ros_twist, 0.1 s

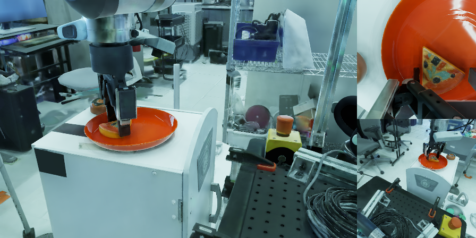R 563 15 18, 0 0 -100, -78 63 0, 70. Camera 242 476 278, 35 -84 -41, -92 -38 0

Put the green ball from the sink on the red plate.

twist: {linear: {x: -0.002, y: 0.001, z: 0.115}, angular: {x: 0.10, y: 0.00, z: 0.00}}
gripper: {position: 0.078}
